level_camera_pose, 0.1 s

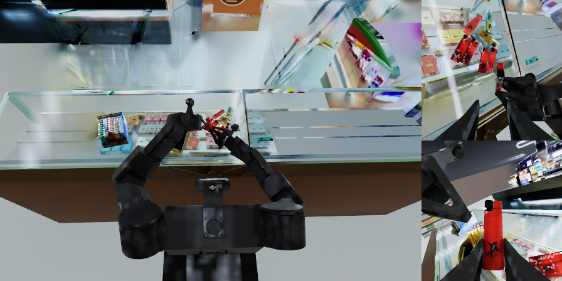R 22 1060 662, -80 -16 58, 49 38 78, 22. L -29 1013 657, 57 74 34, 82 -52 -25, 33. Camera 1181, 1 87 49, 100 -1 0
R505765416420484558549538578022 L493753414557574534582448475033

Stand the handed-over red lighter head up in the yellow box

R505764415420483558549537579011 L495753415558574533581448475034
